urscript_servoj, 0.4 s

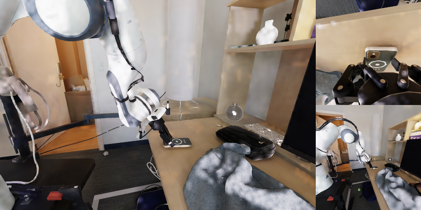R joints 2 49 36 -111 -107 141 116, 554 362 17, 58 -1 -82, 0 100 0, 74. Camera 445 -274 418, 6 95 -30, 100 -6 -1
servoj([0.0307, 0.8497, 0.6279, -1.9453, -1.8609, 2.4637, 2.0163])
rq_move(41)

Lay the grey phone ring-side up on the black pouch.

servoj([-0.0899, 0.7144, 0.6484, -1.9169, -1.7073, 2.5911, 1.7443])
rq_move(156)
